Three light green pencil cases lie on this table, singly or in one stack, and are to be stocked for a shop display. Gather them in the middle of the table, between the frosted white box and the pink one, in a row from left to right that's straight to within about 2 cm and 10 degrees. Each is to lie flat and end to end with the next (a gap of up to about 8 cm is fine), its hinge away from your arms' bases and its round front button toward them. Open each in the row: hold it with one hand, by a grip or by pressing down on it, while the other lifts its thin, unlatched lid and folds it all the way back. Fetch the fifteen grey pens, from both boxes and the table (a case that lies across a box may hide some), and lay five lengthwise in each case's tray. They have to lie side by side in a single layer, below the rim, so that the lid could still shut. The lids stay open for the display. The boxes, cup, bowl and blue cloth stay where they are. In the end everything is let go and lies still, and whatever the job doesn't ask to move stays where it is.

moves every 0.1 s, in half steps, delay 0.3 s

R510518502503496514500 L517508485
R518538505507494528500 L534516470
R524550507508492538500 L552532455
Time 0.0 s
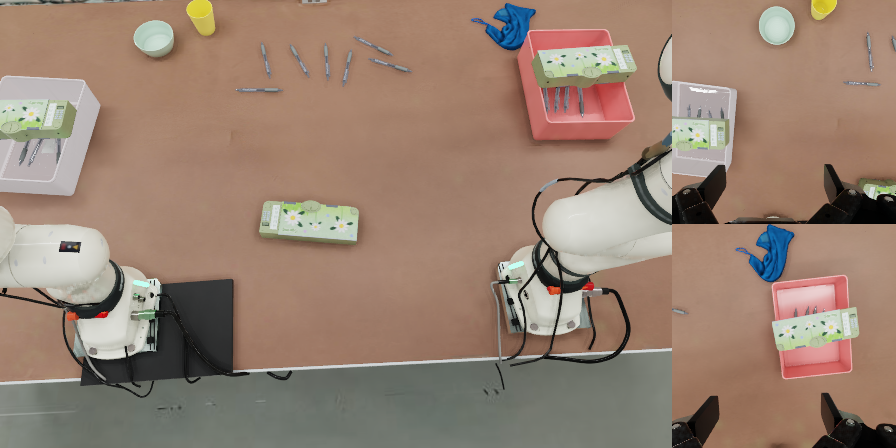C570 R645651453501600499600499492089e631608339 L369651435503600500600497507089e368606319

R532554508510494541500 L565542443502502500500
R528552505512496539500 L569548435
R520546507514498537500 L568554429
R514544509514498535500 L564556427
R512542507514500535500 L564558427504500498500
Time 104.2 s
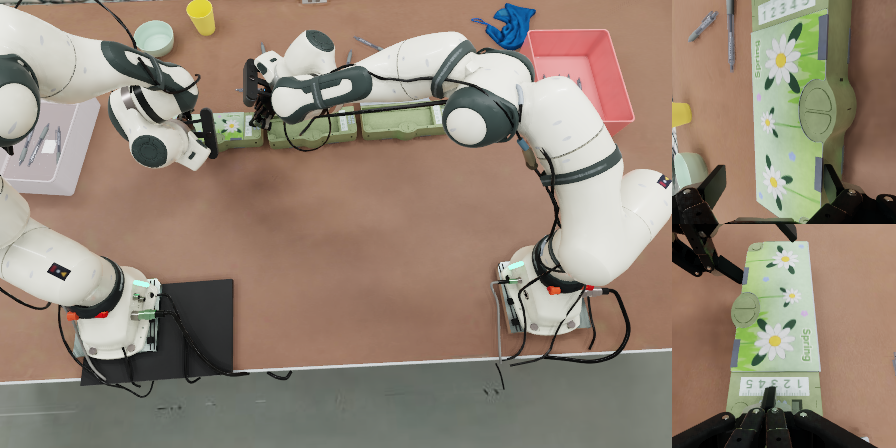C570 R443766423444582496493500600000e570662368 L404762419495576565505565425088e381612335

R518550491498504492500 L501488516
R518550491498504492500 L499486516
R518550491498504492500 L499482518
R518550491498504492500 L499478520
R518550491498504492500 L499474526
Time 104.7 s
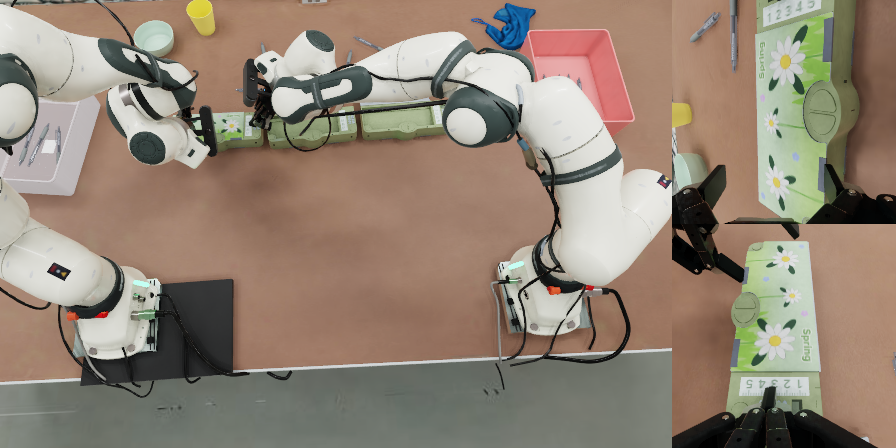C570 R443766423444582496493500600000e570662368 L404761420496576565505565424088e380612334

R518550491498504492500 L499470528
R518550491496504492500 L498460538
R518550491496504492500 L496452548
R518550491496504492500 L497444562494500506500
R518550491498504492500 L496440574490502509500
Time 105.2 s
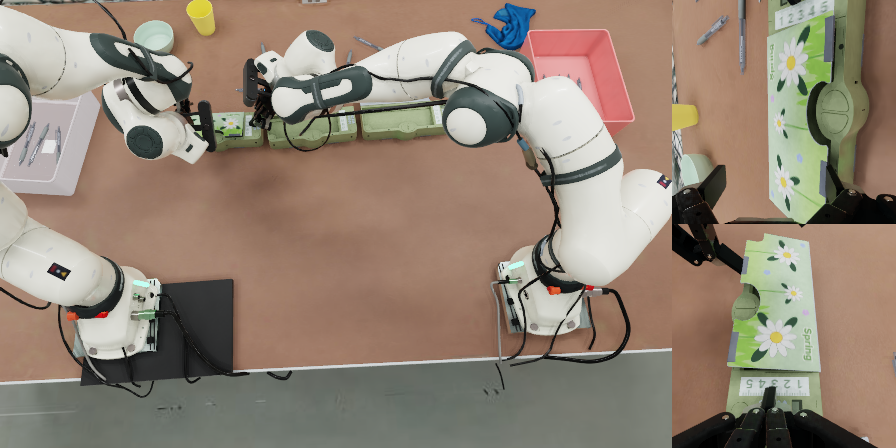C570 R443766423444582496493500600000e570662368 L404757422497576565505565424088e379611332

R518550491498504492500 L498448588485502515500
R518550491498504492500 L499458600483502517500
R518550491498504492500 L502478578487504513500
R518550491498504492500 L506502580487504513500
R518550491498504492500 L508524586483502515500
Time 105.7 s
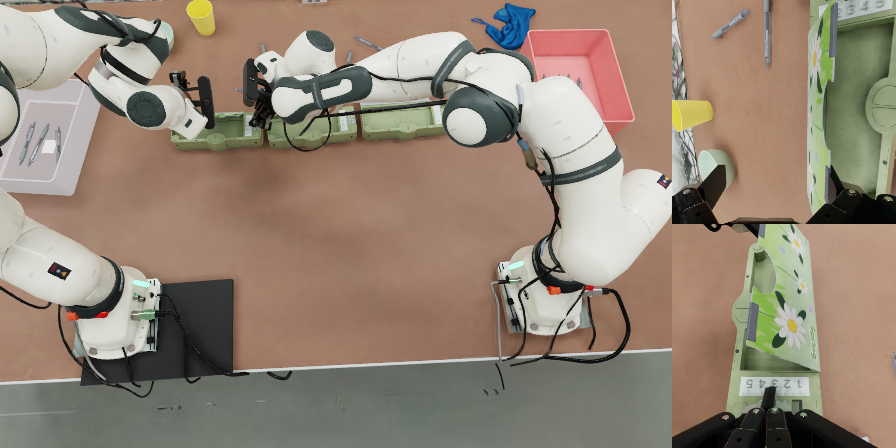C570 R443766423444582496493500600000e570662368 L403746434490579561502561421088e377610331

R518550491498504492500 L508532574485502513500
R518550491498504492500 L508548586487502515500
R518550491498504492500 L508562590487502515500
R510530494498504494500 L499540570489502511500
R502510498500504496500 L490516548492502508500
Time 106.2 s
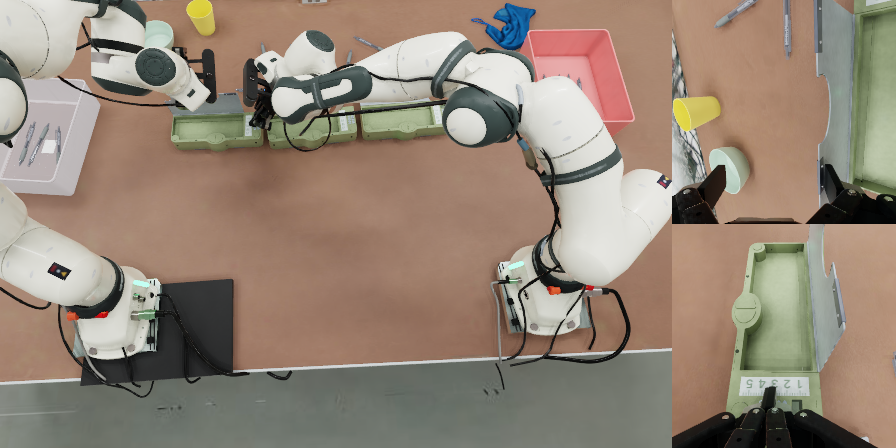C570 R443766423444582496493500600000e570662368 L402743444484581556497556417088e378612334

R500490500 L481496523496502504500
R500476500500504498500 L476484509
R498468500 L478482503
R504462500 L482486499
R512464497498504496500 L486494493
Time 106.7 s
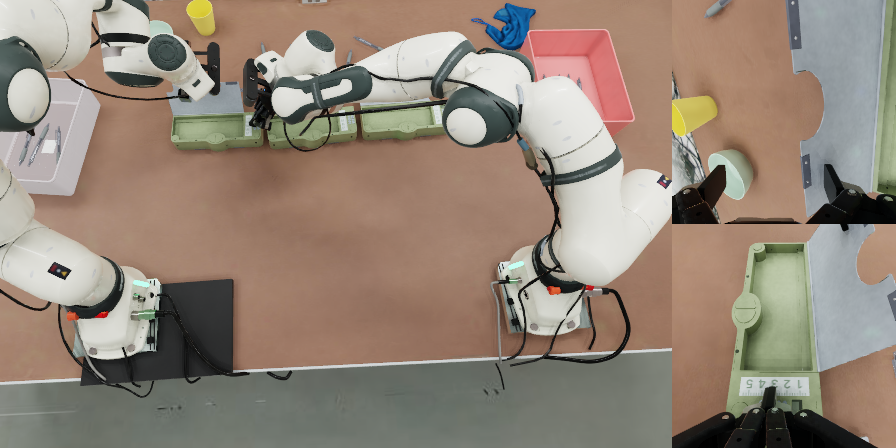C570 R443765423443582496493500600000e570662368 L400746451480583553494553415088e381615340

R518472495496504496500 L490498494
R522478491496504494500 L492502494
R526482491496504494500 L492502496
R526484491494504494500 L492502496
R525484489494504494500 L490502498
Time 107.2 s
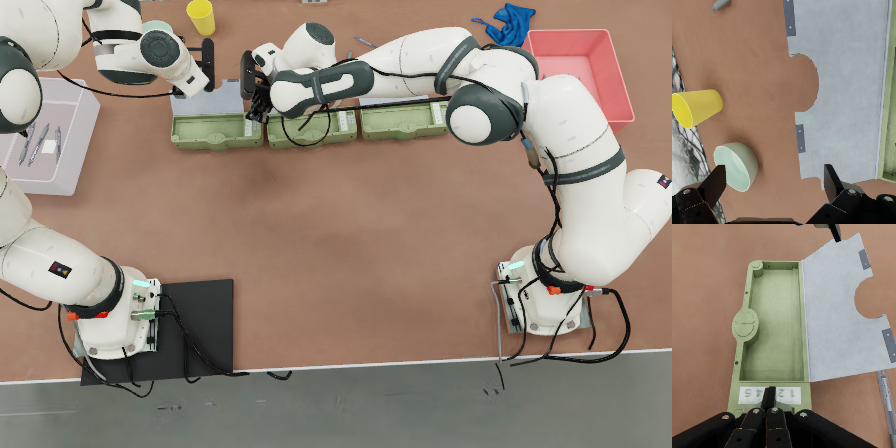C570 R442759424442581498494498600000e571659367 L398744451480582553494553416088e379614339

R523486489494504494500 L490502498
R521490489494504496500 L492502498
R517494489494504496500 L494502498
R515498489494504496500 L494502498
R513500489494504496500 L496504498
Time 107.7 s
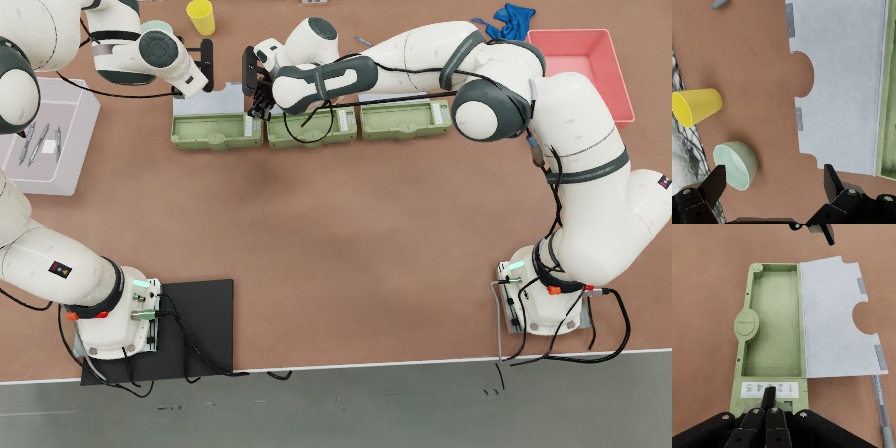C570 R444756424442582498494498600000e572656367 L397743451480582553494553416088e379614338

R511500489494504496500 L496504500
R510498491494504496500
R510498491496504496500
R508498494
R506498498
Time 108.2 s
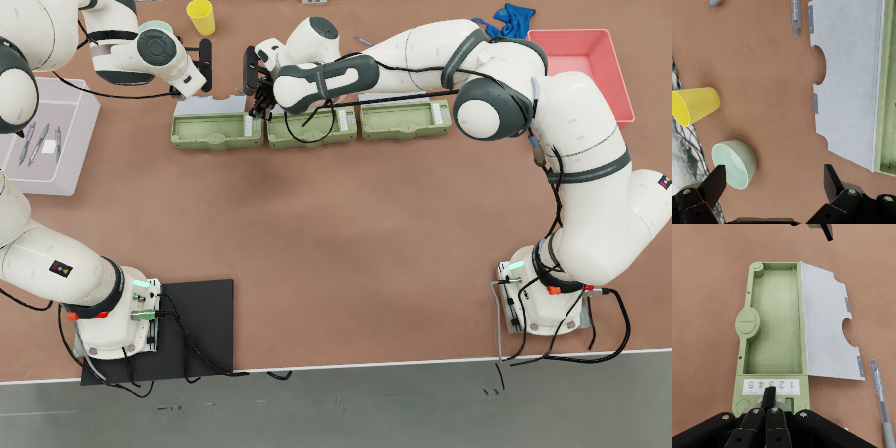C570 R445756424443582498494499600000e573655367 L396743451480583552493552415088e378613338

R504500500
R502502504
R502504504
R500504504
R500504504
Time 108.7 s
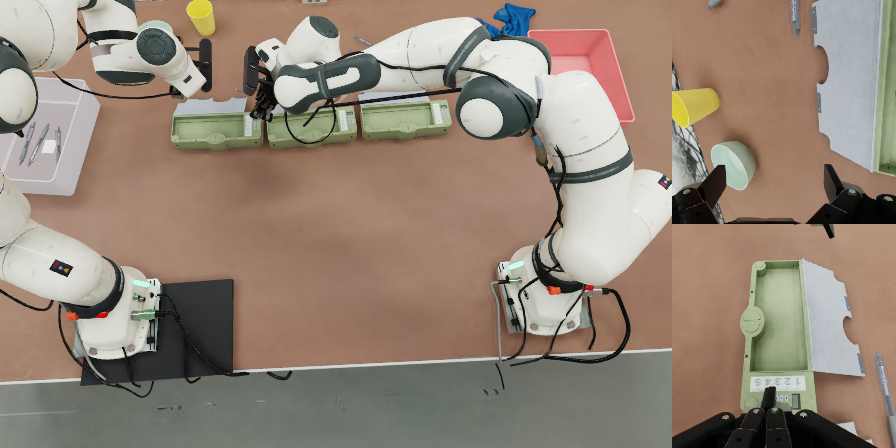C570 R446755422444583497496501600000e573653366 L397743451480583552493552415088e378613338

hold
hold
hold
hold
hold
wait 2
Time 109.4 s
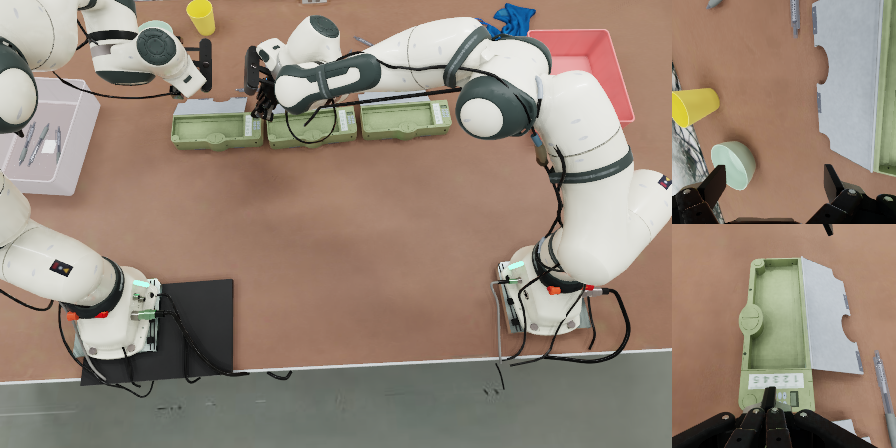C570 R447755423444583497496501600000e574653366 L397743451480583552493552415088e378613338

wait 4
R518486505498502500500
R540472508496506498500
R567468513492510496500 L514500503496500500500
R593466513490514494500 L528498507494500498500
R612468509488516493500 L540496510490500498500
R592474497488512493500 L533496512494502500500
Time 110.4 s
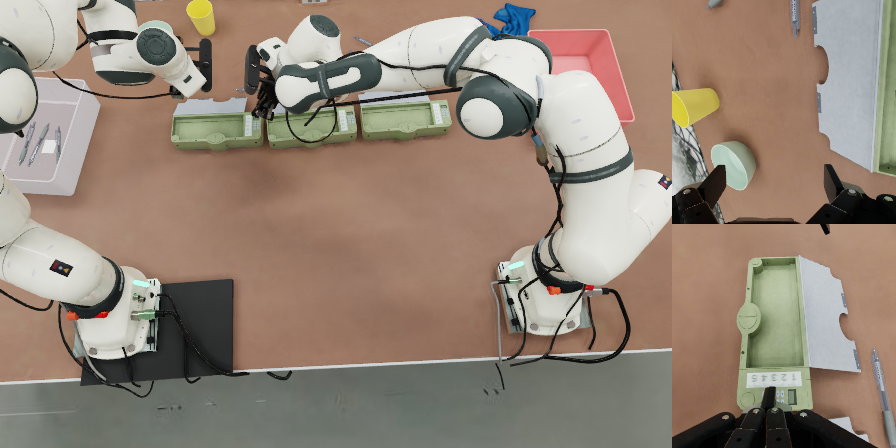C570 R448755424445583498497501600000e574652366 L397743450480583552494552415088e378613338

R593478491486512495500 L543504518490502500460
R591480486486514495500 L555516525484500497460
R599480489484516495500 L567528529478502495460
R583480488486514497500 L557526531482502497461
R589478490486514497540 L558534533480502497478
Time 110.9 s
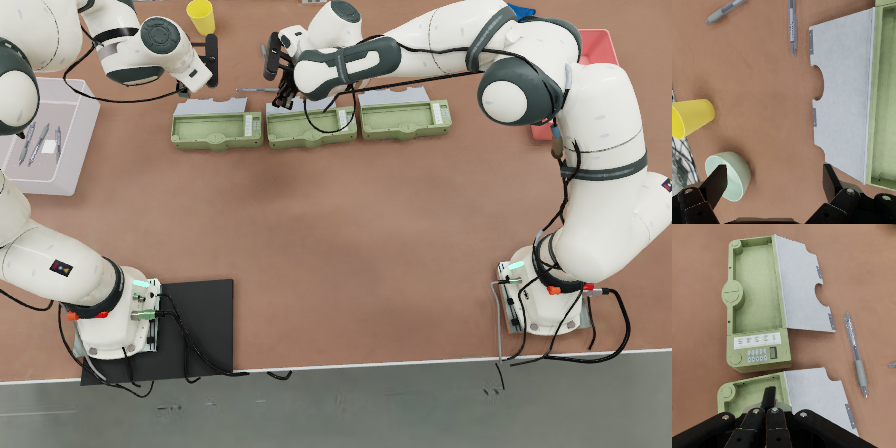C570 R464752429449586499507505600000e582642367 L404743450483588545496545411068e379614339

R593478491486516497540 L564538533478500495484
R601478491486518497540 L574540536474502493500
R583478488488514497540 L562532533478502495500
R585476488488514497537 L564534533478502495500
R587476488488516497524 L566536533476502495500
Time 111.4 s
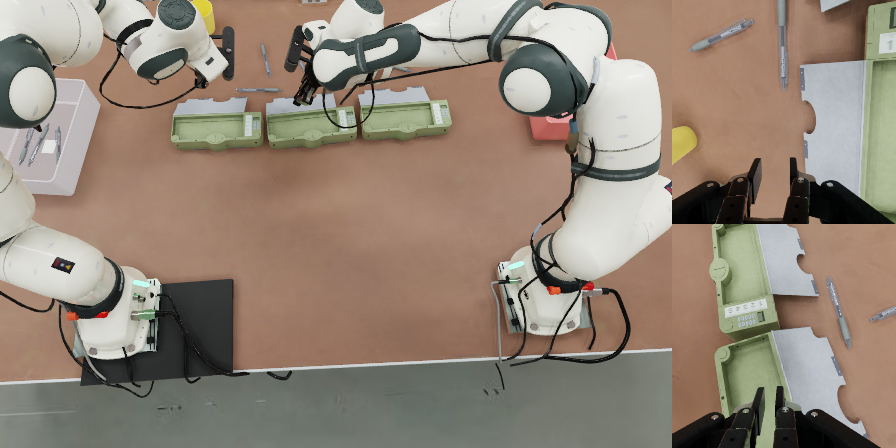C570 R477751432452588499516510598020e588636366 L414748452488593534498534406029e382618345

R594476493488518497512 L576540534472502493500
R581478490490514498500 L565532531478502493500
R584478492488514497500 L559536531480500493500
R586476492488516497500 L553538529480500493500
R594476495488518497500 L551540525478500493500
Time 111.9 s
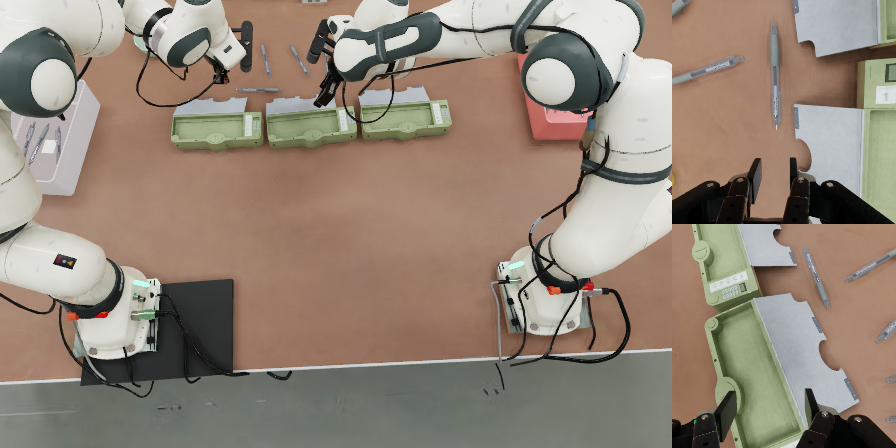C570 R493750434455589499526514596063e594630364 L426754455492598520498520402029e384625354

R576476492490514498500 L543532522482502495500
R579476490490516498500 L539532522486502495500
R581474490490516500500 L535534520486500495500
R588476492490518498500 L533536518486500495500
R574476492492514500500 L527528515488500497500
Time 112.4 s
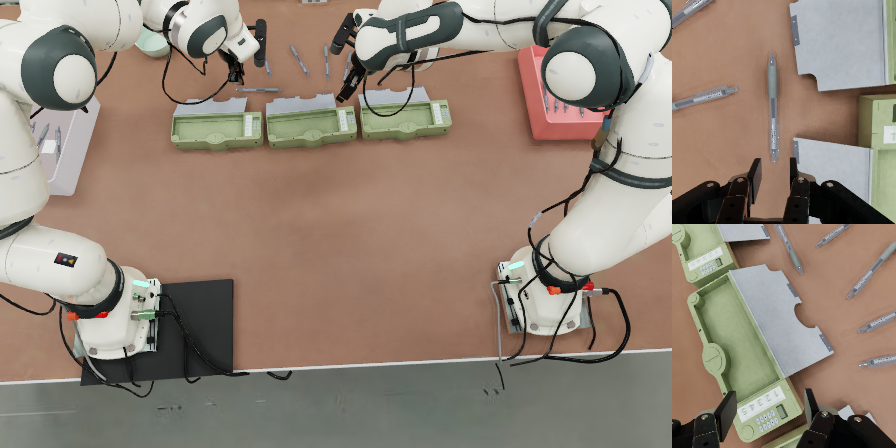C570 R508748436459591499535517592063e600625362 L434760458497600509499509400029e386633362

R576476492492516500500 L523528515490500498500
R578476492490518500500 L519530513492500498500
R586476494490520500500 L519530511494502498500
R571476491492514500500 L515524511494502498500
R572474494492514500500 L516522509
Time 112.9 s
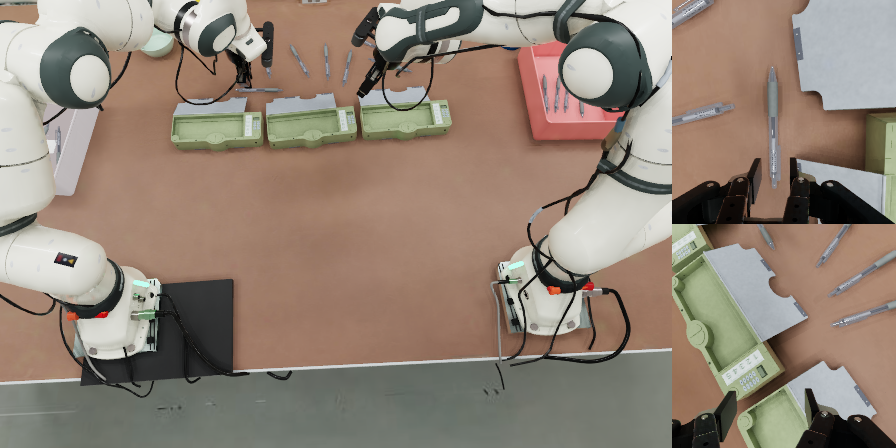C570 R524747439463593499546519587063e605620358 L439767459499600503499503400029e387640367

R574474494492516500500 L515518511
R584474496492518500500 L516518509
R568478493494514500500 L514514509
R572476494494516500500 L514510509496500498500
R574476494494516500500 L514508509
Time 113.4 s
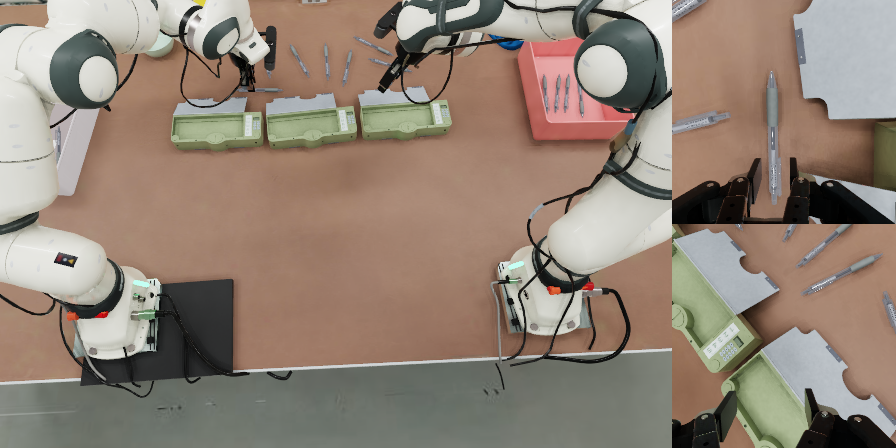C570 R540745441466594499556521580063e610617356 L440771460499600502499502400029e388644369

R584476496492518498500 L512506509
R568478493494514498500 L512504507
R572478496494514498500 L510504506
R576478498496514496500 L510502506
R586478498496516496500 L510502506
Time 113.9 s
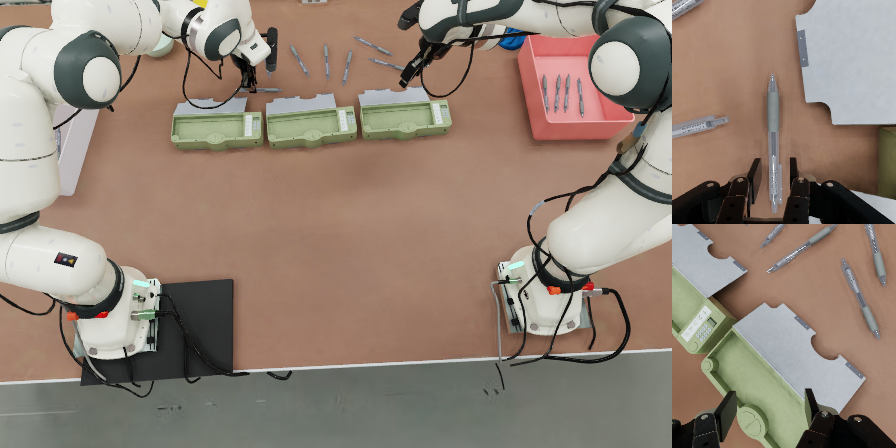C570 R553744443468595498564523574063e613615354 L440773460500600501499501400029e388645370

R572480496496512496500 L510500506
R574478496496512496500 L508500504
R578478498496514496500 L504502502
R586478500496516494500 L502502502
R570480497496512496500
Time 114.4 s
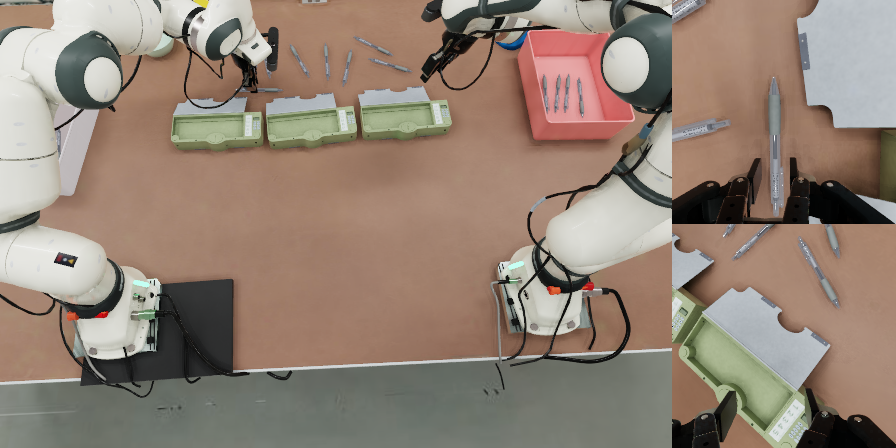C570 R567743445471596499572523566063e617613352 L441773460500600501499501400029e389646371

R572480498496512496500
R574478498496514496500
R584478500496516494500
R568480497498512496500
R570480499498512496500
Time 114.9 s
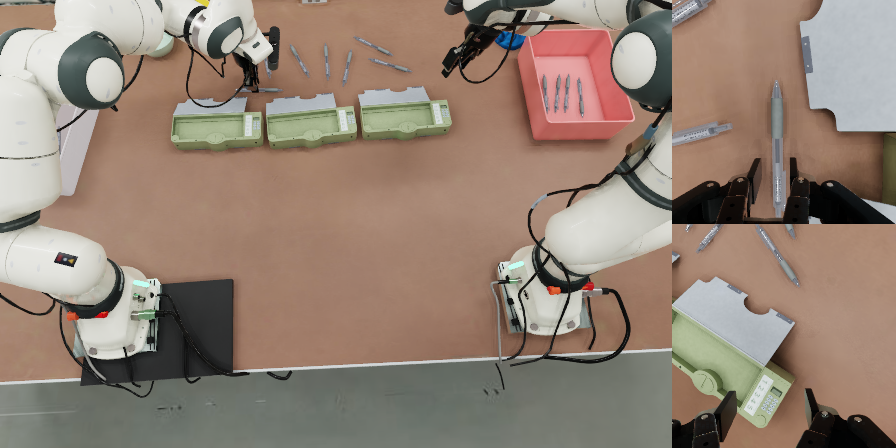C570 R583741448475597499580522556063e620612350 L442773461500600500499500400029e389647371

R574480500496512496500
R584478502496516496500
R566478501498512496500
R568476505498512496500
R570476507498514496500
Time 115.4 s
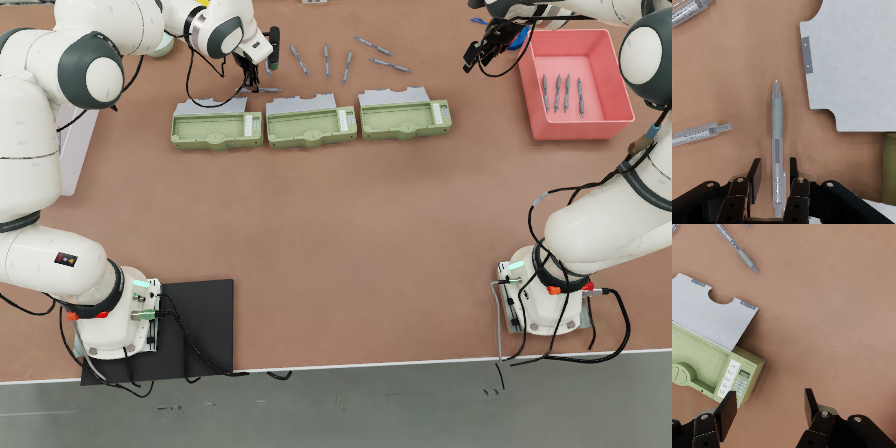C570 R597740450478598499586520548063e623612350 L442773461500600500499500400029e388647371

R578476510496516496500
R564478511498512498500
R567476513498512498500
R569478515498512496500
R579478518498514494500
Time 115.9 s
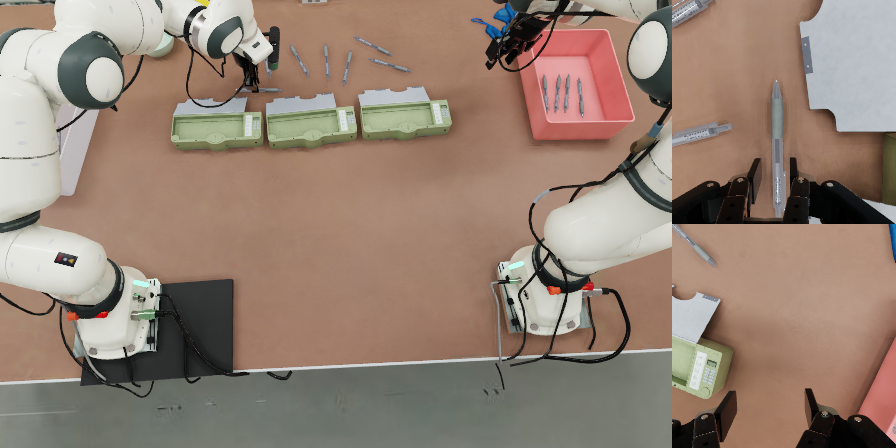C570 R613739451482598499591517538063e626611349 L442773461500600500499500400029e388647371

R561480515498512496500
R565482517498512496500
R569484519498514496500
R581484522498516496500
R565488521498512496500
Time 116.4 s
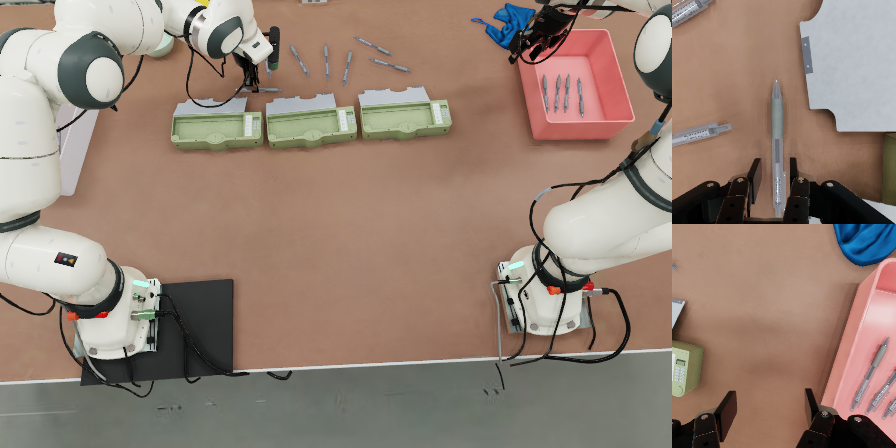C570 R627737453485599499595515528063e628611349 L442773461500600500499500400029e388647371

R569492523498512496500
R573494528496512496500
R583496530496514494500
R567498529496512496500
R569512529498512496500
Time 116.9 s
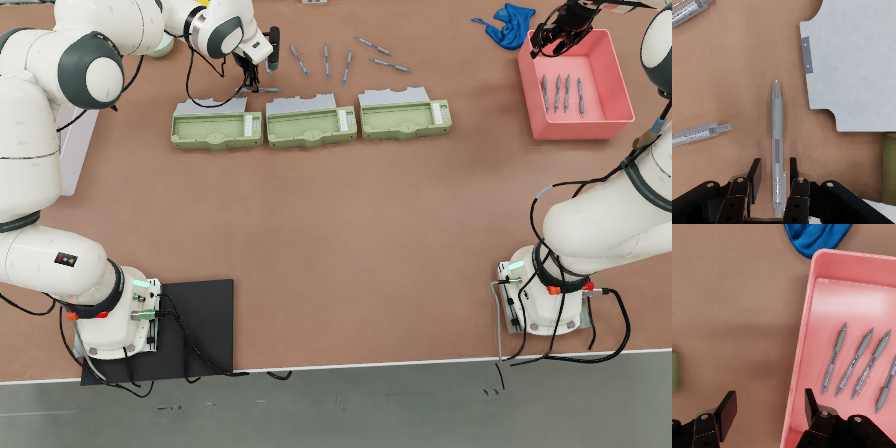C570 R641734454488599500598512517063e631611350 L442773461500600500499500400029e388647371

R571526530498514496500
R579536530496516494500
R563532529498512494500
R547550530498512494500
R532570532500512494500
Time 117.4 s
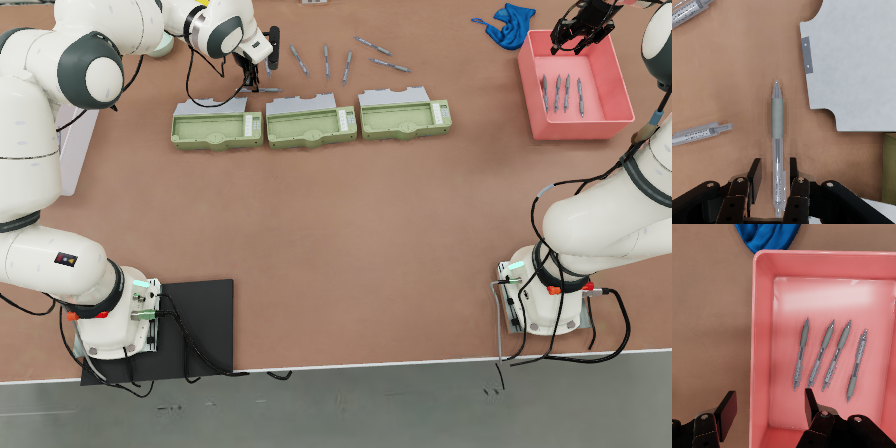C570 R655735456491600500599509506063e633613353 L442773461500600500499500400029e388647371

R529588529500514492500
R521574527502510494500
R515580525502512494500
R507584522502514494500
R501588520502516494500
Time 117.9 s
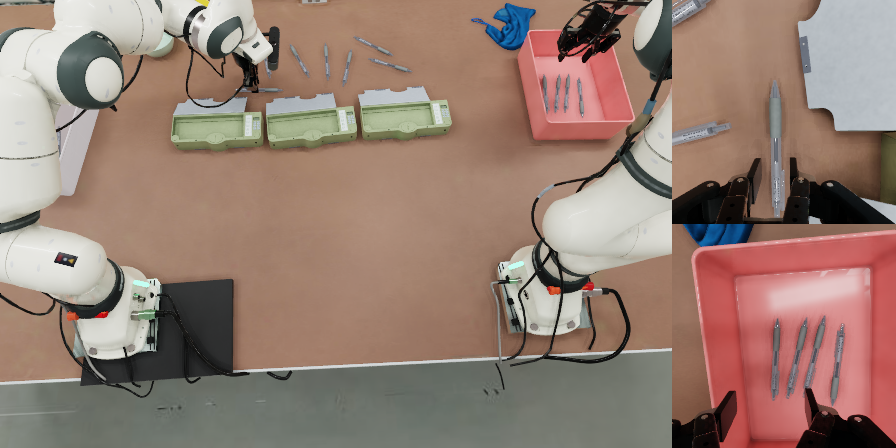C570 R664746457495600498600504495063e634618361 L442773461500600500499500400029e388647371

R497576518502512496500
R493572518502508498500
R491564516504506500500
R489554517504504500500
R487548517506504502500
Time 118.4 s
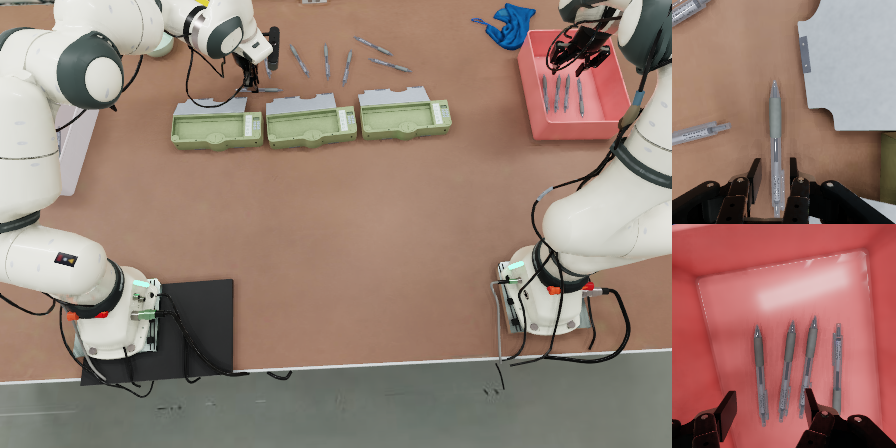C570 R667759458499600498599500486063e634623368 L442773461500600500499500400029e388647371

R485542519506502502500
R485536519506502504500
R483532517504502504500
R483530517504502504500
R485528519506502504500
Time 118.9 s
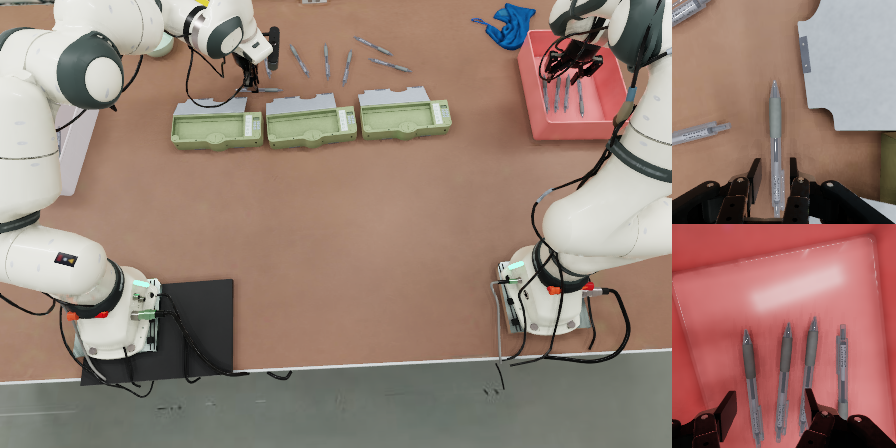C570 R667767458502600498599498484063e634627372 L442773461500600500499500400029e388647371

R485530519506502504500
R485526519506502506500
R483520519504502506500
R485514519504502506500
R485510521506502506500
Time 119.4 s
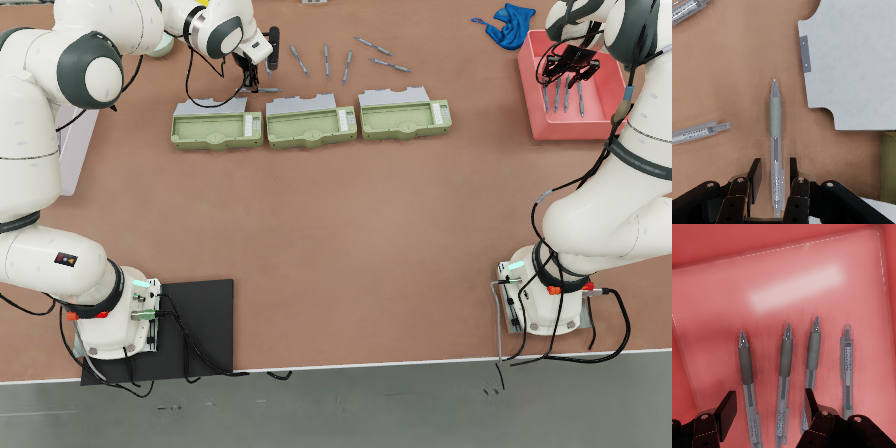C570 R667771458503600498598497483063e634628374 L442773461500600500499500400029e388647371

R485510521506500506500
R485510521506500506500
R489510517
R495508512
R502506506
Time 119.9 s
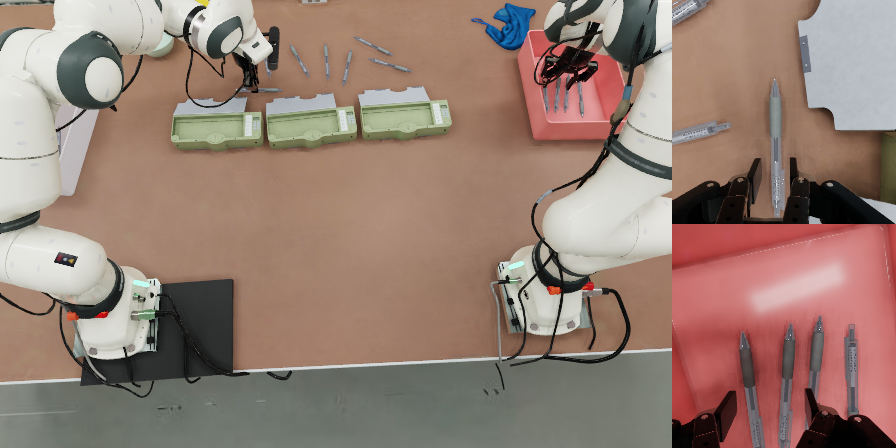C570 R666772458502600498598498481063e634629374 L442773461500600500499500400029e388647371

R504502502
hold
hold
R498496498
R496498498
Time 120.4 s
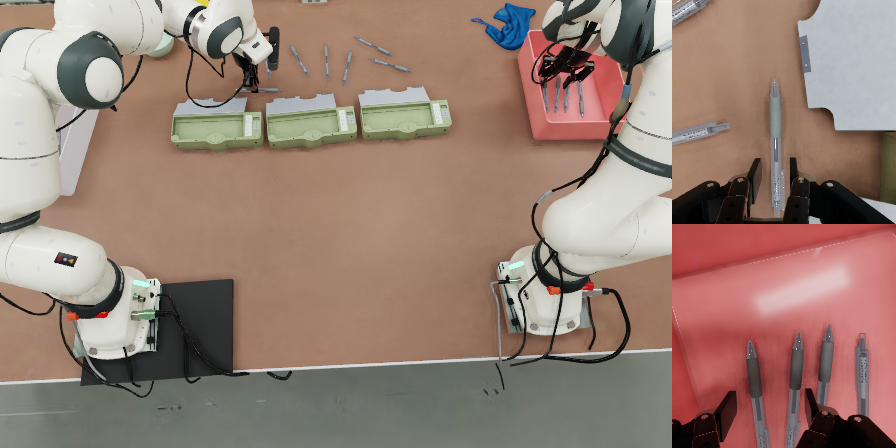C570 R666773460500600500598500482063e634630376 L442773461500600500499500400029e389647371

R496498498
R498498498
R498498498
R500498498
R500498498
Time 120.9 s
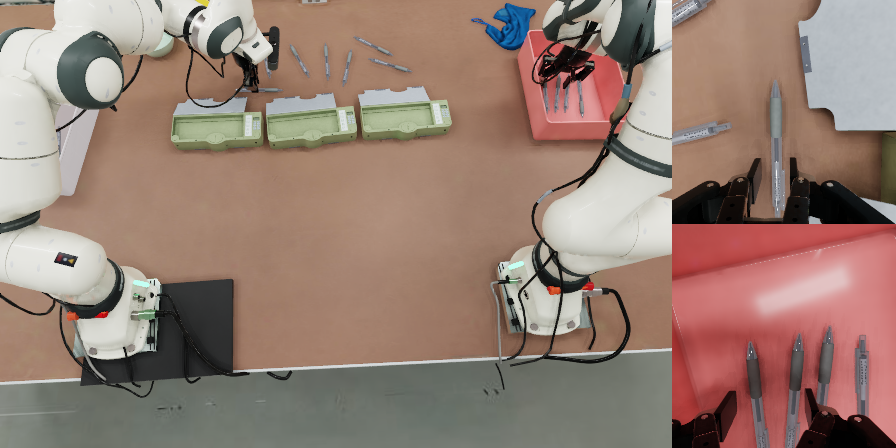C570 R665773460500600500598500482063e634630376 L442773461500600500499500400029e388647371

R500498498
R500498498
R500498498
R500498498
R500498498
R500498498
hold
R500506496500502500500 L496512502
R502512496500504500500 L492520504
R502514496 L492524504
R502520498 L496526504
R504524498 L502526506
R504526500 L504522506
R504528500 L504518506
R504526500 L504516508500502500484
R504524502 L504512508500502500484
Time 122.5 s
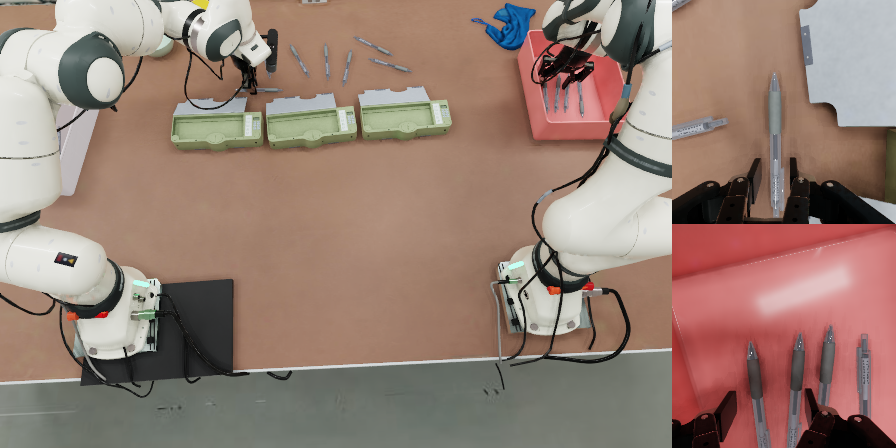C570 R665774460499600500598501481063e634631376 L440776461500600500499500400029e388647372

R502522502 L504514508500502500486
R502520504 L504516508
R502520504 L504518508
R502520504 L504518508
R500518504 L504518510
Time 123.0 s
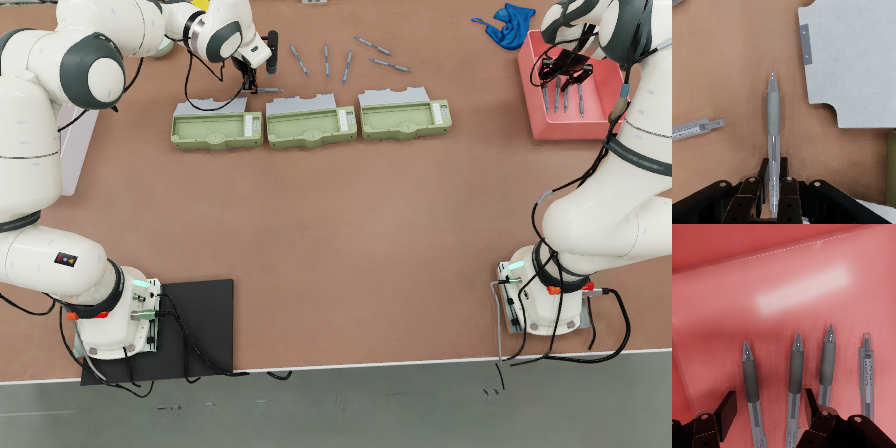C570 R666776460500600500598500481063e634632377 L440777460500600500499500400013e388648372

R500518506 L504518510
R500516506 L504518510
R502514506 L504518510
R502514506 L504518510
R502514506 L504518510
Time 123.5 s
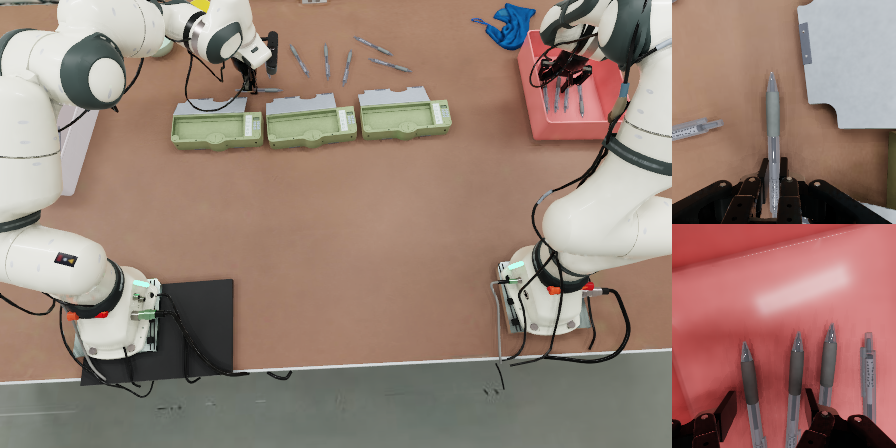C570 R666777460500600500598500481063e634632377 L440777460500600500499500400013e389648372

R502512506 L504518510
R502510506 L504518510
R502506506 L504518508
R502504504 L504518506
R502504502 L502518504
R500504502 L502518502
R500504502 L502518500
